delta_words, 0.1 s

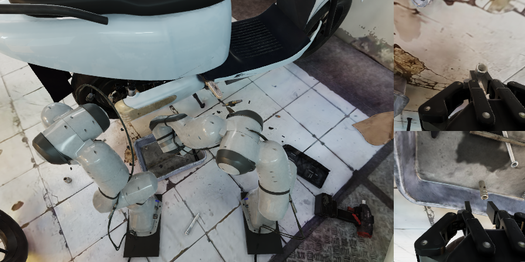R -152 1100 562, -34 85 40, -77 -1 -64, 34. L -594 1133 532, 28 87 40, -84 3 54, 17. Camera 1208, -1 88 47, 100 1 0

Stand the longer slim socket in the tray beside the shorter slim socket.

R right 46 up 22 away 7 ccw 2 tipleft 1 open 1 L right 35 up 15 near 15 tipnear 8 cw 7 tipleft 3 close 17
